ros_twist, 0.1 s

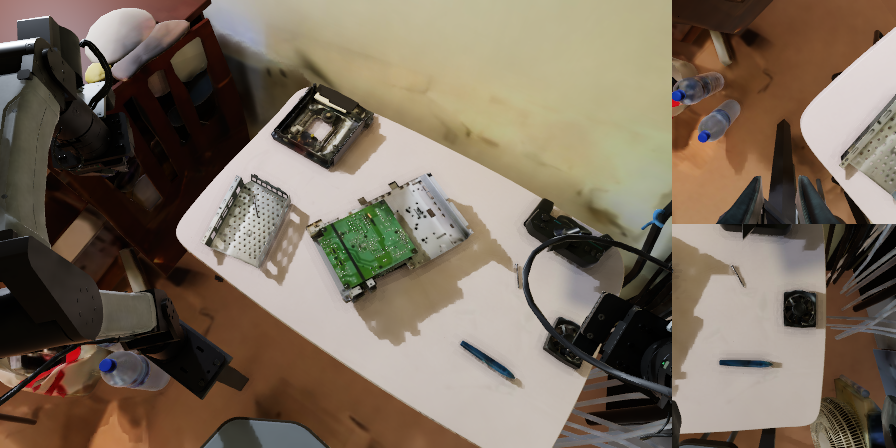R 275 -290 308, 45 0 -89, 2 -100 1, 98. L 166 421 199, 10 14 -99, 75 -66 -2, 18. Camera 34 -71 789, 36 23 -90, 54 -84 0

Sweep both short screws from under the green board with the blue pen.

right_twist: {linear: {x: 0.000, y: 0.000, z: 0.000}, angular: {x: 0.00, y: 0.00, z: 0.00}}
right_gripper: {position: 0.098}
left_twist: {linear: {x: -0.018, y: 0.018, z: 0.014}, angular: {x: 0.01, y: -0.05, z: -0.02}}
left_gripper: {position: 0.018}
